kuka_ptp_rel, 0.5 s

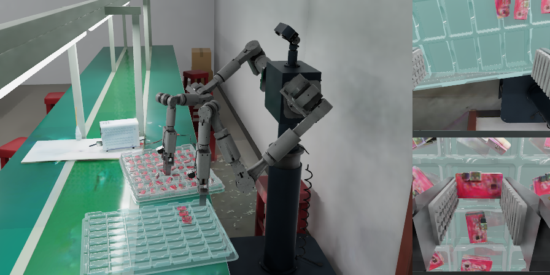R joints -28 106 73 -52 20 97 30, 505 0 36, 10 2 -99, 22 -97 0, 34. L joints 42 92 -99 -109 -23 149 -29, 387 428 113, 4 -2 -100, 0 -100 2, 81. Camera 510 1775 841, -10 -93 -34, -99 10 0

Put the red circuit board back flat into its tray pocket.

R: PTP_REL {A1 0.75, A2 -1.05, A3 -3.75, A4 2.21, A5 3.69, A6 -2.57, A7 1.54}
R: GRIP(29.9)
